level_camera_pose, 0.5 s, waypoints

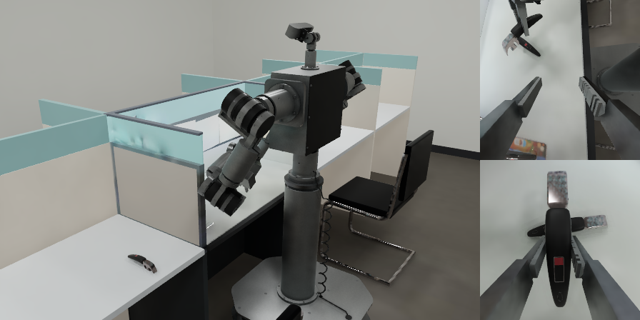R 4 839 1969, -50 87 2, -11 -8 99, 24. L 10 774 1755, 15 81 57, 81 24 -54, 45. Camera 906, 0 34 94, 100 0 0
R501710742450587502489492599024 L502693689515581557581524446045

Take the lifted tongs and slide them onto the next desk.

R507706715451584478434481573013 L502693689515581557581523446046
